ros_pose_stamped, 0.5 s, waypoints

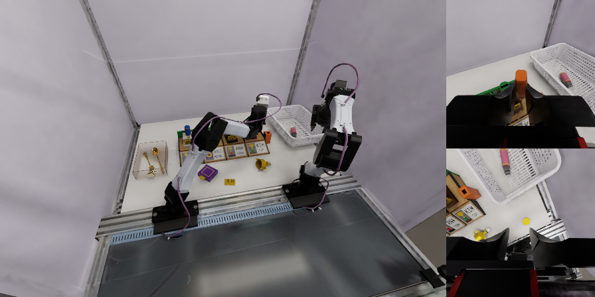R 179 -416 229, 50 -26 -83, -46 -89 0, 50. L 405 -198 197, 91 -41 -4, -42 -91 -1, 20. Camera -432 176 756, 72 -14 -68, -19 -98 0
right_pose: {position: {x: 0.1792, y: -0.4157, z: 0.2288}, orientation: {x: 0.929, y: -0.228, z: 0.284, w: 0.071}}
right_gripper: {position: 0.0497}
left_pose: {position: {x: 0.4050, y: -0.1975, z: 0.1965}, orientation: {x: 0.703, y: -0.158, z: 0.678, w: 0.142}}
left_gripper: {position: 0.0200}

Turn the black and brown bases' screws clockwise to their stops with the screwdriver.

right_pose: {position: {x: 0.1793, y: -0.4159, z: 0.2288}, orientation: {x: 0.929, y: -0.228, z: 0.283, w: 0.070}}
right_gripper: {position: 0.0503}
left_pose: {position: {x: 0.4211, y: -0.1566, z: 0.2312}, orientation: {x: 0.712, y: 0.001, z: 0.702, w: 0.000}}
left_gripper: {position: 0.0000}
